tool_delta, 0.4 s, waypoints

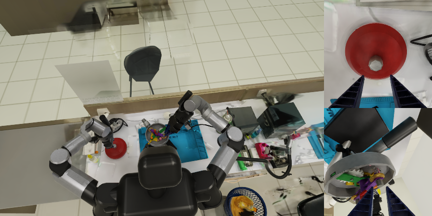R -2 1072 440, -49 82 -31, 10 -29 -95, 23. L -374 1218 431, 0 100 0, -12 0 99, 46. Camera 1323, -2 86 51, 100 2 0

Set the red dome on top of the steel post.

R499500491500500499499 L500500500500500500499
